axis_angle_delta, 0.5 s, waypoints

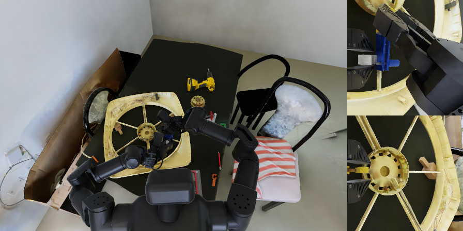R 529 72 105, 24 60 -76, 93 -38 -1, 29. L 466 14 69, 66 -27 -70, -37 -93 0, 26. Camera -105 -22 1185, 57 -1 -82, -4 -100 -2

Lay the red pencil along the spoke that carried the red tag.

right position: -3.5 -5.8 4.0; rotation: 0.01 -0.01 -1.00 6.9; gripper: 3.0
left position: 0.0 0.0 0.0; gripper: 2.7
